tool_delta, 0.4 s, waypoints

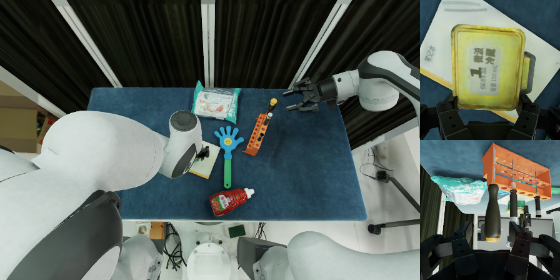R 304 696 444, -89 45 -6, 7 2 -100, 52. L -68 817 249, -1 100 -1, 99 1 13, 67. Camera 872, 0 93 38, 100 0 0

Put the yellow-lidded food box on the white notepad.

R500500500500500500501 L502505507498500500518
